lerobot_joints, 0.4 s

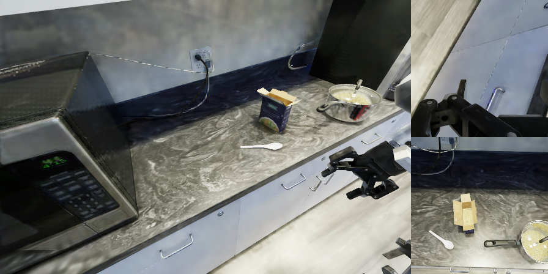R joints 9 1 -13 -157 80 146 -22, 406 45 13, 27 53 -80, 76 40 52, 88. Camera 327 460 464, 69 -29 -66, -46 -88 -9
{"j1.pos": 8.8, "j2.pos": 0.9, "j3.pos": -13.3, "j4.pos": -156.6, "j5.pos": 79.5, "j6.pos": 146.0, "j7.pos": -22.0, "grip.pos": 100}

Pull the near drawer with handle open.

{"j1.pos": 7.0, "j2.pos": 17.1, "j3.pos": -14.2, "j4.pos": -149.0, "j5.pos": 101.5, "j6.pos": 143.8, "j7.pos": -32.4, "grip.pos": 100}
